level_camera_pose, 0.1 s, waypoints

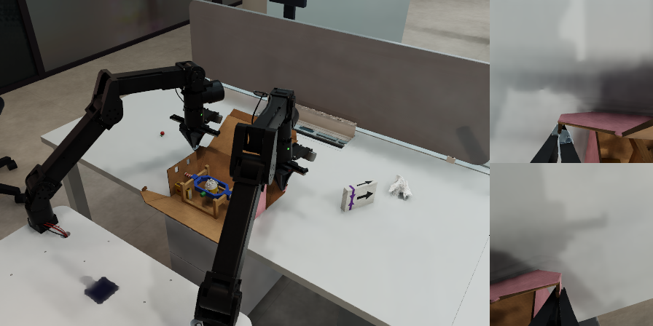R 100 751 959, 6 99 -15, 61 -16 -77, 2. L -155 752 1160, -3 100 1, 83 3 -56, 2. Camera 833, 0 57 82, 100 0 0
R525688490506599485561484423002 L461688540497600501583503444002

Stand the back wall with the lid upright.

R524688489511599489559485421000 L461688539499600506585504447000
